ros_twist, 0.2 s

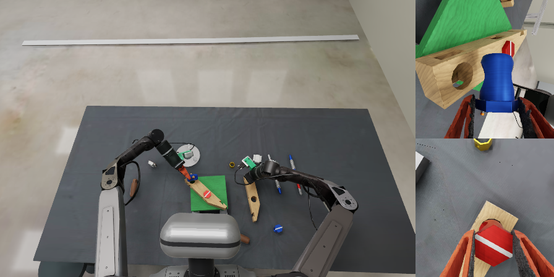R 472 -222 97, 28 19 -94, 59 -81 1, 32. L 439 85 181, -58 -57 -58, -47 -35 81, 36. Camera 52 -24 1212, 50 1 -87, -1 -100 -2

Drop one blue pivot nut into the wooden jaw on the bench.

right_twist: {linear: {x: 0.000, y: 0.000, z: 0.000}, angular: {x: 0.00, y: 0.00, z: 0.00}}
right_gripper: {position: 0.000}
left_twist: {linear: {x: 0.006, y: -0.008, z: 0.002}, angular: {x: 0.00, y: 0.00, z: 0.00}}
left_gripper: {position: 0.000}
